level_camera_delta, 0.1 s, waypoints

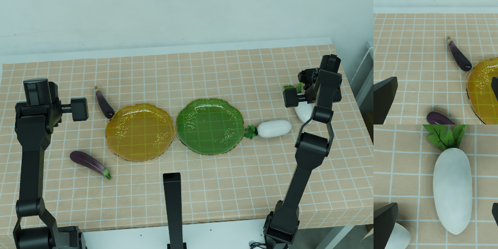R 415 1137 870, -3 91 42, 99 -3 11, 85. L -371 941 701, -7 65 75, 100 1 9, 86. Camera 1250, 0 83 56, 100 0 0

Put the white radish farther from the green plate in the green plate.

R522527501496499502500 L500500500
